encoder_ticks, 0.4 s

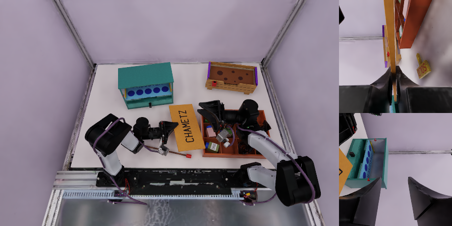R joints 13 65 27 37 -75 -91, 247 -86 262, 2 100 0, 0 0 100, 52. L joints -33 101 16 72 49 94, 246 20 101, 13 -98 -15, -12 13 -98, 6. Camera -159 29 954, 49 3 -87, 1 -100 -2
2192,2789,2360,2468,1190,1017,52,1671,3202,2234,2868,2603,3123,6

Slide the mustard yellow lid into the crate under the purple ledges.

2192,2789,2360,2468,1190,1017,52,1783,2877,2192,2717,2734,3090,0
